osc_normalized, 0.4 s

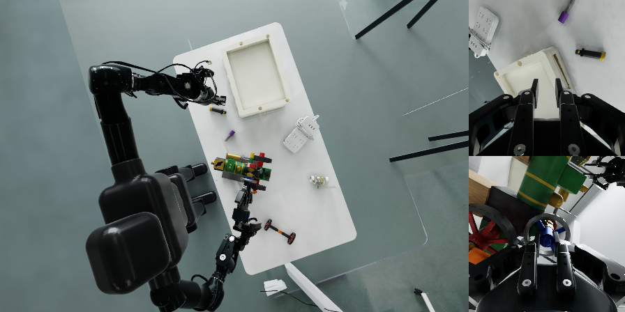R 367 -7 198, 51 86 -1, -39 24 89, 24. L 366 361 265, 41 -14 -90, -78 45 -43, 26. Camera 334 84 1414, 1 4 -100, 95 -32 0

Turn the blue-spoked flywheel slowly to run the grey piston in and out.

[-0.004, 0.001, 0.001, -0.224, -0.388, 0.001, 0.54, 0.000, 0.000, 0.000, 0.000, 0.000, 0.000, 0.41]
